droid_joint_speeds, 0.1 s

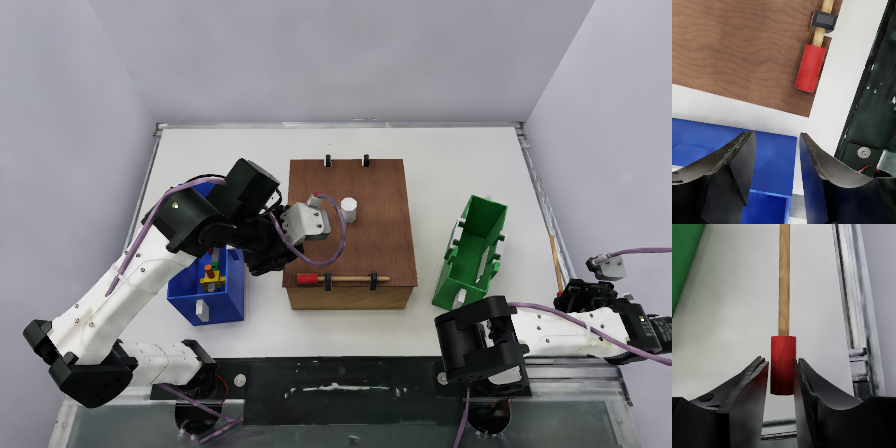R joints -85 55 43 -62 -53 -72, 127 -464 143, 81 -11 -58, -12 -99 3, 18. L joints -44 73 90 -77 14 31, 171 113 271, 19 -51 -84, -97 -23 -8, 35. Camera -162 15 944, 51 -1 -86, -1 -100 0

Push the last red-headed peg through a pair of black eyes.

[0.36, 0.30, 0.56, -0.44, -0.05, -0.19, 1.00, 0.21, -0.09, 0.07, -0.05, -0.11, -0.27, 0.59]
